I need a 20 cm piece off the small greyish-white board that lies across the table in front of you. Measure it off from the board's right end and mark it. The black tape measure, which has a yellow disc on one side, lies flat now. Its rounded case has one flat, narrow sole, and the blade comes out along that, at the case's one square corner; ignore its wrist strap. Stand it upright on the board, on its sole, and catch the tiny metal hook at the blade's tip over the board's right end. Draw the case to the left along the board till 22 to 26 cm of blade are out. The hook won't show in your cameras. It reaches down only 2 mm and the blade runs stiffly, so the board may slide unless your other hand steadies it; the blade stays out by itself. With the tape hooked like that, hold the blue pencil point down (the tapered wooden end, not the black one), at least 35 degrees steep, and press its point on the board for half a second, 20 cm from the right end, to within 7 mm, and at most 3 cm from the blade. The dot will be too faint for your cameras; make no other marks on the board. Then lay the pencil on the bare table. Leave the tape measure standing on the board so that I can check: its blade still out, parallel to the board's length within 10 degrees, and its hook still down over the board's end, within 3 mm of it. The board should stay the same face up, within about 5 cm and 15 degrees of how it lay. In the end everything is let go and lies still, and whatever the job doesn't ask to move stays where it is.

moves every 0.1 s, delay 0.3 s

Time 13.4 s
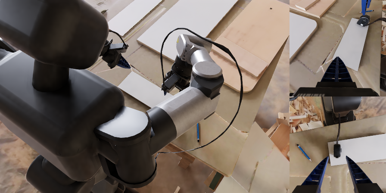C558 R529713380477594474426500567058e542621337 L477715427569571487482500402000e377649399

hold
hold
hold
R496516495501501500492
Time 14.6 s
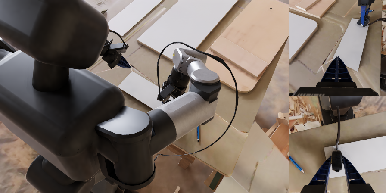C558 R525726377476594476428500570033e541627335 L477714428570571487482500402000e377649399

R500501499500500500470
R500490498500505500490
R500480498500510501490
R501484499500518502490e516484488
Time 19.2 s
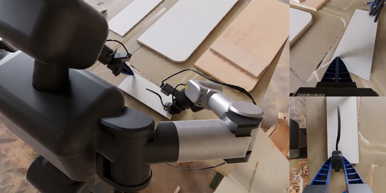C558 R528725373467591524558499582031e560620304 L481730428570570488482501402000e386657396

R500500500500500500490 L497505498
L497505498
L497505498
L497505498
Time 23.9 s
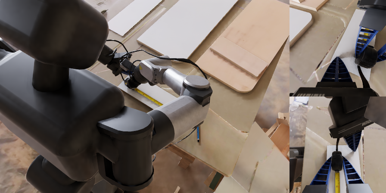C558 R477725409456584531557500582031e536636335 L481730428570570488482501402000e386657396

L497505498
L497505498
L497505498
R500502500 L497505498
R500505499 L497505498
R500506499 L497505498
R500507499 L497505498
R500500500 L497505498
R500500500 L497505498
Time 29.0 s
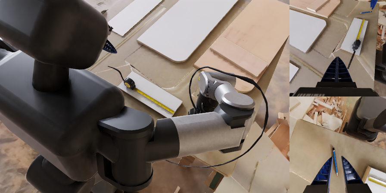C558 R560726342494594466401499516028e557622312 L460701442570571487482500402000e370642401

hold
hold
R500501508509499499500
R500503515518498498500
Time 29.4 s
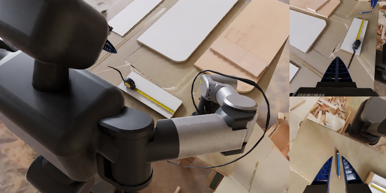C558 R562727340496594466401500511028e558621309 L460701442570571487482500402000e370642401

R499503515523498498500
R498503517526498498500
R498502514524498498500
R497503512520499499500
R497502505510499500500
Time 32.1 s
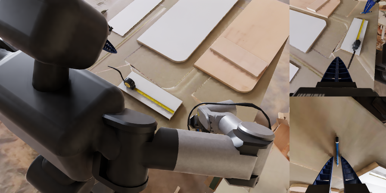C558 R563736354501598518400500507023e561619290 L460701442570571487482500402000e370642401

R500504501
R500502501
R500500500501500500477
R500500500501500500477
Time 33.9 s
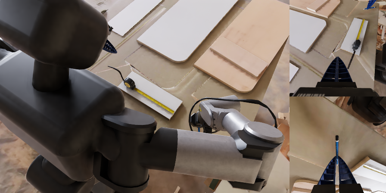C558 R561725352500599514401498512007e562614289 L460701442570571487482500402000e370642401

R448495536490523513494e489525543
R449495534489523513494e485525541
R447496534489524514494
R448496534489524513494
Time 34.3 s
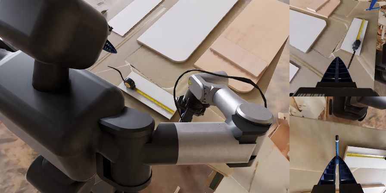C558 R541718362485599500412486545007e560617303 L460701442570571487482500402000e370642401

R449496534489524513494
R448496533488524513494
R448497532488524513494
R448496533489524513494
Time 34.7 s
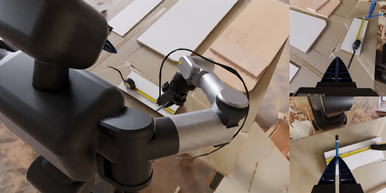C558 R519717374464593491438483576007e553626319 L460701442570571487482500402000e370642401

R450497531489524513494
R451496531489523513494
R463503523492517510494
R475511516495511507494
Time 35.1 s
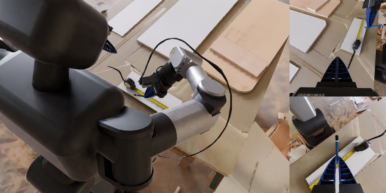C558 R496716386443582492472491596007e542633331 L460701442570571487482500402000e370642401

R488508508497506503494
R496502504
R500499502
R500498502
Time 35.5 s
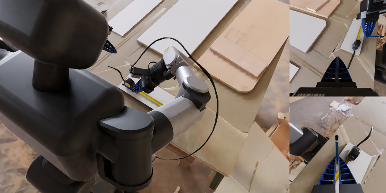C558 R483718394432574496494500600007e533638336 L460701442570571487482500402000e370642401

R500498502
R500499502
R500499502
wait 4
R501501500
R503503500
R503504499
R503505499
R501505498
R500504498
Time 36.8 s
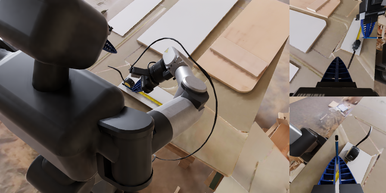C558 R483719394432574497496499600007e532638337 L460701442570571487482500402000e370642401

R499504499
R499505499
R499505498
R500505498
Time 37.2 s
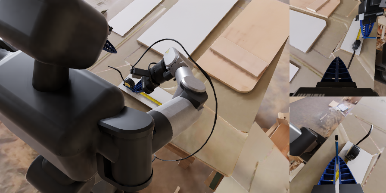C558 R484721394432574497496499600007e531639337 L460701442570571487482500402000e370642401

R500505498
R499505498
R499505498
R500500500
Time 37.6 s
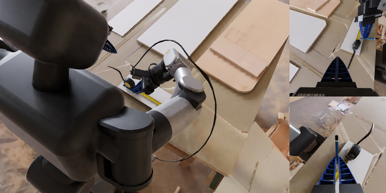C558 R484722395432574497496499600007e530640338 L460701442570571487482500402000e370642401

R500500500
hold
hold
R500502499
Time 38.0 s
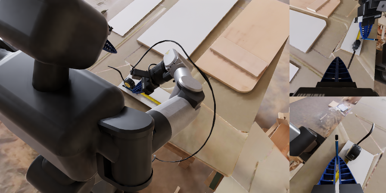C558 R484723395432573497496499600007e529640338 L460701442570571487482500402000e370642401

R500502499
R500502499
R500502499
hold
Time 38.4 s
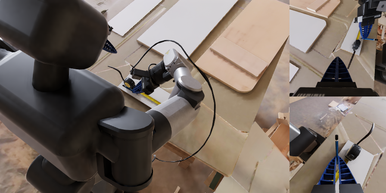C558 R484723395432573497496500600007e529640338 L460701442570571487482500402000e370642401

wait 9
R508487496502497497494
R516472493504494495494
R534479488508487489494
R548494482510480484494
R554500478511479482494
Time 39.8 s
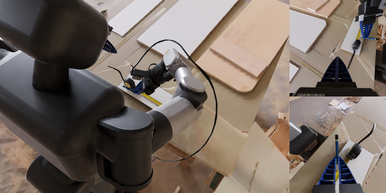C558 R486720393434575497493498600007e533638336 L460701442570571487482500402000e370642401

R554500479511479482494
R553500478511479482494
R552500479511479483494
R552500478511479483494
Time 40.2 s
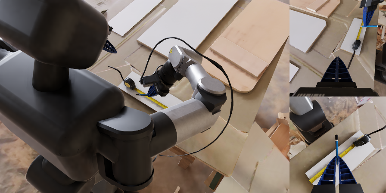C558 R506718386455589494464489593007e545630329 L460701442570571487482500402000e370642401

R553500478511480482494
R552501476510479483494
R551502476510479483494
R547512477509482484494
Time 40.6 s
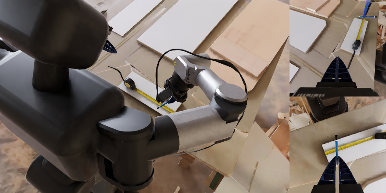C558 R530719378482598500434488574007e554622318 L460701442570571487482500402000e370642401

R541522478508484486494e506506466
R520531485504491493494e500518482
R502536492
R497521500
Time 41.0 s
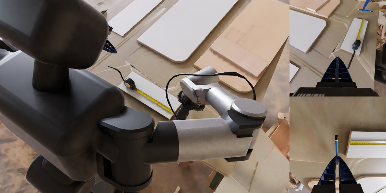C558 R552723371506599515413498550007e560618304 L460701442570571487482500402000e370642401

R499506499
R500498501
R499498502
R499498502
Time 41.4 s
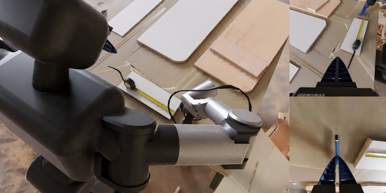C558 R555733367509598517411500546007e559624301 L460701442570571487482500402000e370642401

R500498502
R500498502
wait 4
R500503500
R500505500
R500507499
R500508498
R500508498
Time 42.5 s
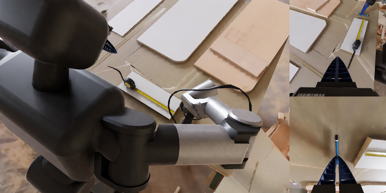C558 R555733368509598517411500546007e559624301 L460701442570571487482500402000e370642401

R500508498
R499508498
R499508498
R499507497499500501524
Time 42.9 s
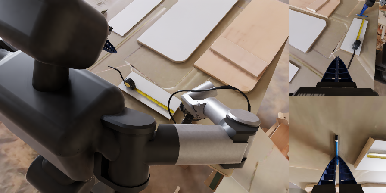C558 R555735368509598517411500546007e559625302 L460701442570571487482500402000e370642401

R500500500500500500524
R500500500500500500516
R500506497
R500506499
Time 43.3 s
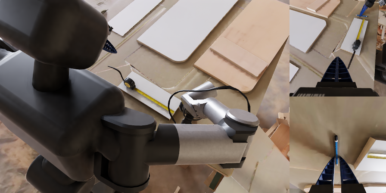C558 R555736369508598518411499546020e559626302 L460701442570571487482500402000e370642401

R500506498
R499505497
R499513497
R499510497e498506501
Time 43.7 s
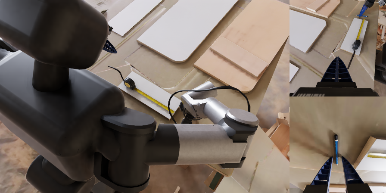C558 R555735369508598518411499546029e559626302 L460701442570571487482500402000e370642401

R498511495e498506501
R499509495
R498514494e497507501
R498509494
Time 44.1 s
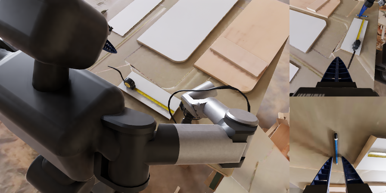C558 R556735370509598519411499545029e558626302 L460701442570571487482500402000e370642401

R498514493e498507501
R498509493
R498514492e498507501
R498509492
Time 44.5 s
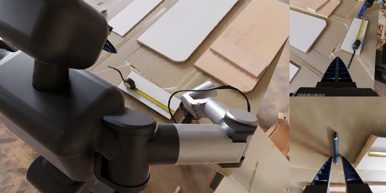C558 R556735371509598519411499545029e558627303 L460701442570571487482500402000e370642401

R498514491e498507501
R498509493
R498514492e498507501
R499509493
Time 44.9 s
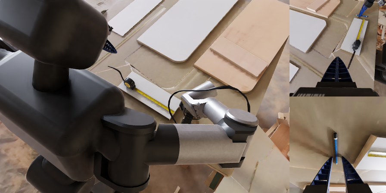C558 R556735371509598519411499545029e558627302 L460701442570571487482500402000e370642401

R499514492e498506501
R499509493
R499514492e498506501
R498509493
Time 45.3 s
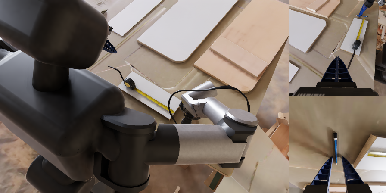C558 R555735371509598519411499545029e558627303 L460701442570571487482500402000e370642401

R498514491e498506501
R499509492
R499514491e498506501
R499509493
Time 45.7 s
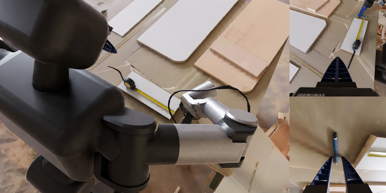C558 R555735371509598519411499545029e558627303 L460701442570571487482500402000e370642401

R499514492e498506502
R499509492
R499514492e498506501
R499509493
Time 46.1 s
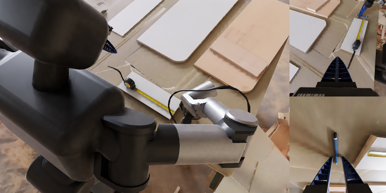C558 R555735371508598519411499545029e558627302 L460701442570571487482500402000e370642401

R499514492e498506502
R499509493
R499514492e498506502
R498509493
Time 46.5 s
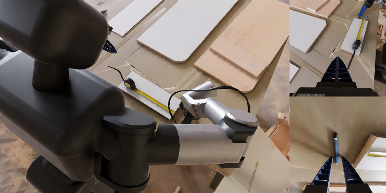C558 R555735371508598519411499545029e558627302 L460701442570571487482500402000e370642401

R498514491e498505502
R499509492
R499514491e498505502
R499509493
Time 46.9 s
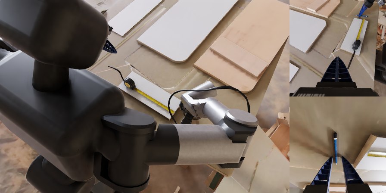C558 R555735371509598519411499545029e558627302 L460701442570571487482500402000e370642401

R499514492e498505502
R498509493
R499514492e498505502
R499509493
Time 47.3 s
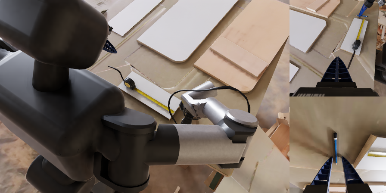C558 R555735371508598519411499545029e558627302 L460701442570571487482500402000e370642401

R499514492e498505502
R499509492
R499514491e498504502
R499510493
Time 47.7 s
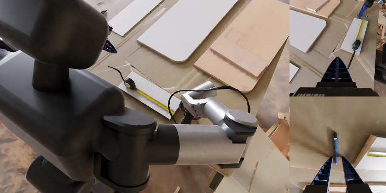C558 R555735371509598519411499545029e558627302 L460701442570571487482500402000e370642401

R498513492e498503503
R498511491e499502502
R498516490e498504503
R499509493
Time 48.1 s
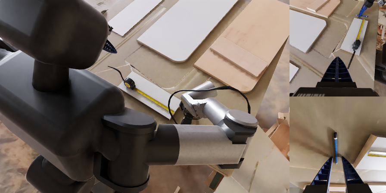C558 R556735371509598520411499545029e558627302 L460701442570571487482500402000e370642401

R499515491e498505503
R498510492
R498513491e498504502
R499509493
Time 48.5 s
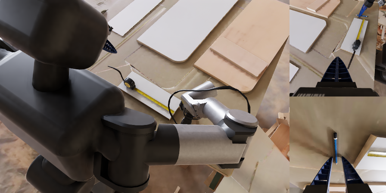C558 R556735371509598519411499545029e558627302 L460701442570571487482500402000e370642401

R498514491e498503503
R498509492
R498515490e498503503
R498509492e499500503
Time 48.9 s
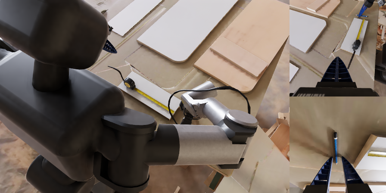C558 R556735371509598520411499545029e558627302 L460701442570571487482500402000e370642401

R498515491e498503504
R499511492e499503502
R498510490e499504499
R499494493
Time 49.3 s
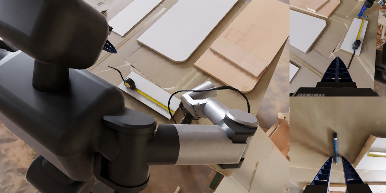C558 R555735371509598520411499545029e558627302 L460701442570571487482500402000e370642401

R499484491
R500468496
R501462503501500500521
R501465503501500500521
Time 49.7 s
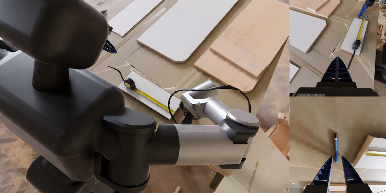C558 R555733369508598518411499546029e559625301 L460701442570571487482500402000e370642401

R501481501500500500510
R501494501
hold
Re499504498
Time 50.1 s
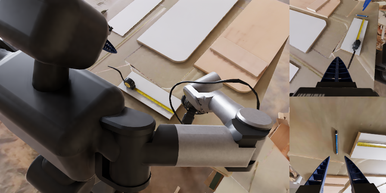C558 R555720369508598517411499546049e561617298 L460701442570571487482500402000e370642401

Re499504498
R499502500
hold
hold
